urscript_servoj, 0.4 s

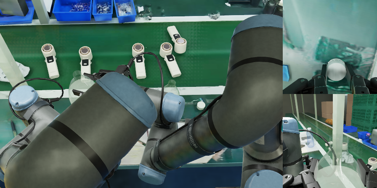R joints -17 -110 -136 57 83 0, 328 229 276, 40 90 -14, 91 -41 0, 63. L joints -41 -74 -156 -40 90 34, 250 372 13, -1 -1 -100, 25 -97 1, 32. Camera -199 57 985, 57 -1 -82, -3 -100 0
servoj([-0.2965, -1.9142, -2.3659, 0.9914, 1.4502, 0.0014]) # right
rq_move(73) # right
servoj([-0.7075, -1.2966, -2.7211, -0.7026, 1.5721, 0.6003]) # left
rq_move(161) # left

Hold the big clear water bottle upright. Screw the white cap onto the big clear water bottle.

rq_move(184) # right
servoj([-0.7037, -1.2764, -2.7144, -0.7262, 1.5701, 0.6043]) # left
rq_move(254) # left
